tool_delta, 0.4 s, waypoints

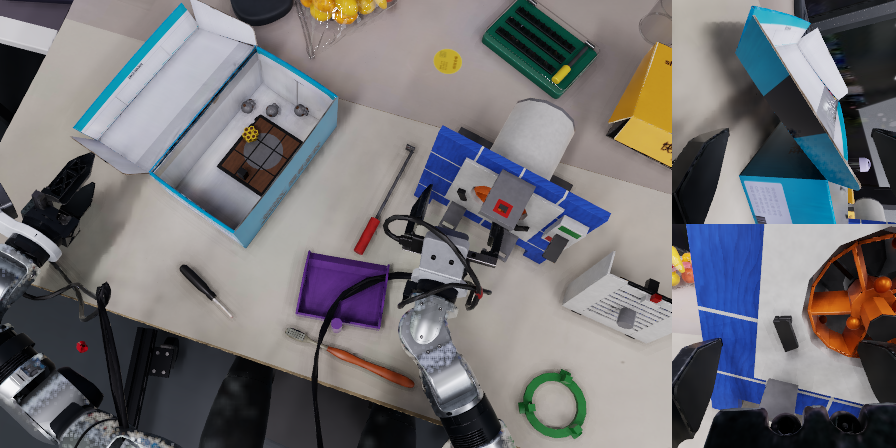R 161 705 230, 33 4 94, 93 -17 -32, 83. L -320 715 270, 40 26 88, 35 -93 11, 82. Camera 807, 0 96 28, 100 0 0

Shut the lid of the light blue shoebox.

R499498501500500500501 L500500500500500500501
